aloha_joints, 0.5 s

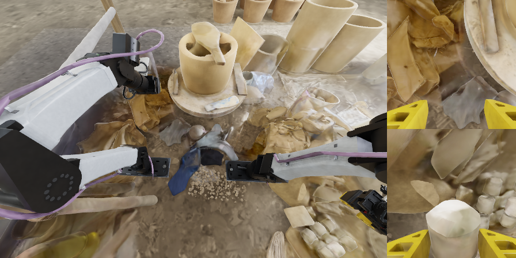R joints -114 101 64 -51 -7 -60, -108 -519 231, 10 -9 -99, -81 -59 -3, 41. L joints -5 65 51 -42 -5 -7, 293 212 350, 57 3 -82, 6 -100 1, 50. Camera -97 -8 737, 46 5 -89, 5 -100 -3
[-0.092, 1.129, 0.893, -0.738, -0.079, -0.126, 0.53, -1.989, 1.760, 1.121, -0.888, -0.124, -1.046, 0.43]

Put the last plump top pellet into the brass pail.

[-0.092, 1.129, 0.893, -0.738, -0.079, -0.126, 0.53, -1.775, 1.588, 1.145, -0.981, -0.169, -0.795, 0.42]
